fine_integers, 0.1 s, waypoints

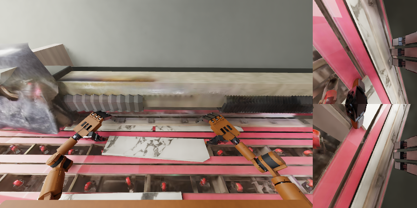R 547 -384 30, 3 11 -99, -91 41 1, 114, tips -126 -30 148, -225 -161 109, -203 -194 106, -175 -220 93. L 567 381 29, 2 -12 -99, 97 26 -1, 115, tips -133 41 141, -208 171 110, -182 201 110, -153 225 98. Base. Camera 84 1 716, 77 -1 -63, 0 -100 1
54711,-38401,3009,-16562,25587,1173,11400,-12624,-3016,14768,-22524,-16104,10940,-20324,-19392,10569,-17540,-21987,9339,56741,38054,2895,18575,24159,-1252,11465,-13275,4080,14141,-20830,17123,11033,-18202,20057,10980,-15296,22487,9806,0,0,0

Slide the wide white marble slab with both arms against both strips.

54433,-38245,2829,-16622,25588,1124,11400,-12566,-3089,14744,-22477,-16076,10977,-20295,-19373,10593,-17523,-21975,9353,56748,37726,2952,18587,24097,-1376,11457,-13278,4079,14141,-20829,17122,11030,-18215,20067,10970,-15298,22488,9800,0,0,0
